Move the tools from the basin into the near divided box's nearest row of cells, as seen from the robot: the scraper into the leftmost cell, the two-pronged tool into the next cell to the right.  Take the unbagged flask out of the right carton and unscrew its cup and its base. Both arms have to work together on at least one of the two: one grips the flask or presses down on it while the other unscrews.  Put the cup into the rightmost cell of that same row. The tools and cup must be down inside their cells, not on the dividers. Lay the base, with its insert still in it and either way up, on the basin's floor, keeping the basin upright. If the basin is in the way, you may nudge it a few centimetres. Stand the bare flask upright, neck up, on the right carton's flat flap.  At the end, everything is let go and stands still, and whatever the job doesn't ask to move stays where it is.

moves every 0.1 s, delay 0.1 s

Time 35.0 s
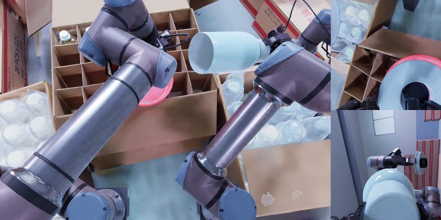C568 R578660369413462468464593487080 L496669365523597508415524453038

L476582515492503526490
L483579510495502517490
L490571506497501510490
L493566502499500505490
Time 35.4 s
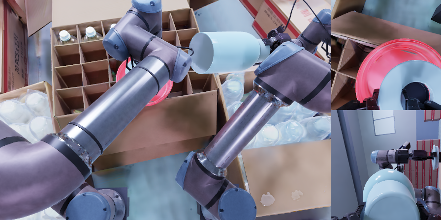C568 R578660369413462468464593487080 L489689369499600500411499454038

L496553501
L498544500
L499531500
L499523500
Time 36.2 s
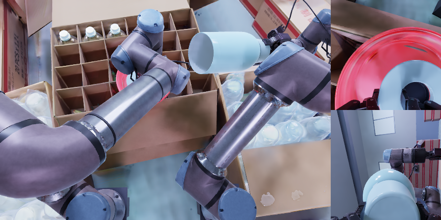C568 R578660369413462468464593487080 L488706369496600499411497454039

L500502500500500500517
hold
hold
hold
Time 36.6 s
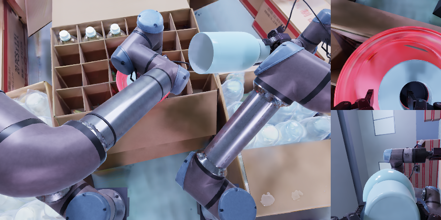C568 R578660369413462468464593487080 L488707369496600499411496454057

hold
L501496500
L501493500
L501480500
L502468501
L503449501
L504435500501501499500
L508424496503501493500
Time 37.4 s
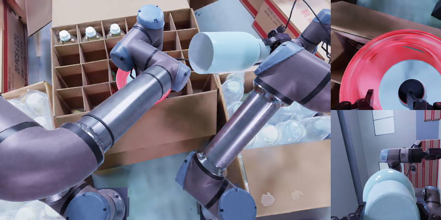C568 R578660369413462468464593487080 L488701369496600499411496454057

L511416491506502487500
L517414483510503477500
L521414476513503469500
L525416470516504461500
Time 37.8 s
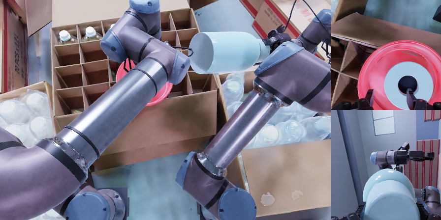C568 R578660369413462468464593487080 L491682367506600503411507456057

L528418466518504456500
L529418463520505453500
L530418462521505451500
L530417460522505450506
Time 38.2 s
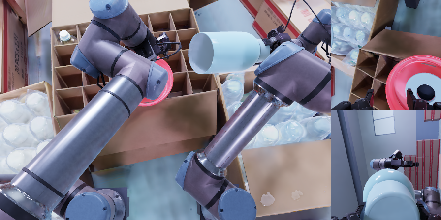C568 R578660369413462468464593487080 L498663360539590516418543462057

L529417459522505450506
L526422461520505454507
L524428463518505457507
L518443470515504466500
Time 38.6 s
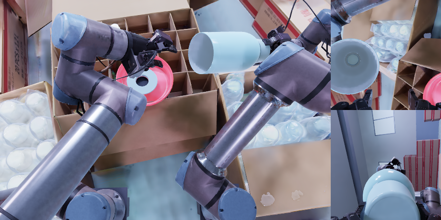C568 R578660369413462468464593487080 L505644351572563529442578475063

L513456476511504474500
L508471483507503483500
L504482489504502490500
L502491494502501495500
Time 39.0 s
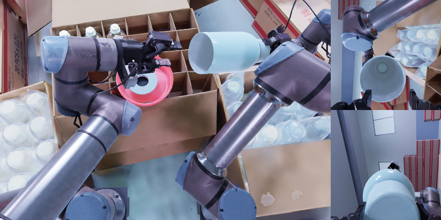C568 R578660369413462468464593487080 L509632345586541531462591486064

L501495497
L500498499
hold
hold
